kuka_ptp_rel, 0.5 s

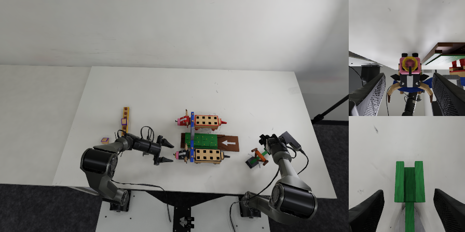R joints -15 78 -38 -26 36 59, 251 -423 90, 26 -34 -90, -81 -58 -1, 69. L joints -10 98 -33 -78 58 -36, 210 73 75, -4 -83 -55, 100 -5 0, 64. Camera -81 34 996, 48 3 -88, 4 -100 -1

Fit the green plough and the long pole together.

R: PTP_REL {A1 -0.73, A2 2.72, A3 0.52, A4 -2.14, A5 -2.98, A6 1.89}
R: GRIP(70.0)
L: GRIP(64.0)
